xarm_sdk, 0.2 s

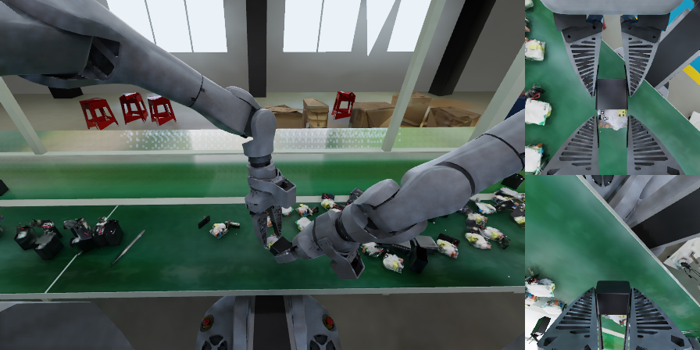R 147 -46 63, 41 40 -82, -71 71 0, 57. L 188 -3 73, -13 -12 -98, -70 71 1, 50. Base. Camera -236 22 570, 84 0 -55, 0 -100 0
right.set_servo_cartesian([147.3, -46.0, 62.6, -179.7, 34.9, -134.7])
right.set_gripper_position(407)
left.set_servo_cartesian([188.4, -3.0, 73.1, 179.3, -10.2, -135.1])
left.set_gripper_position(356)
base.move(0.0, 0.0, 0.0)

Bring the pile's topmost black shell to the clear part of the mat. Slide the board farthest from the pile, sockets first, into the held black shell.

right.set_servo_cartesian([147.1, -45.7, 62.8, -179.7, 34.9, -134.7])
right.set_gripper_position(331)
left.set_servo_cartesian([185.6, -6.3, 72.4, 179.3, -10.2, -135.2])
left.set_gripper_position(279)
base.move(-0.2, -0.3, 0.0)
